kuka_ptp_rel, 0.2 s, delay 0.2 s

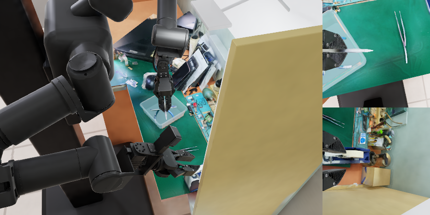R joints 81 -23 -44 -158 -48 26 0, 257 -342 209, 79 10 -60, 12 -99 0, 33. L joints -97 20 -113 -125 91 62 14, 251 2 107, 1 -17 -99, -99 17 -4, 8. Camera 52 -737 988, 16 64 -75, 97 -25 -1

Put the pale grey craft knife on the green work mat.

R: GRIP(32.1)
L: PTP_REL {A1 3.10, A2 3.95, A3 -0.41, A4 0.15, A5 16.68, A6 -13.48, A7 14.87}
L: GRIP(0.0)
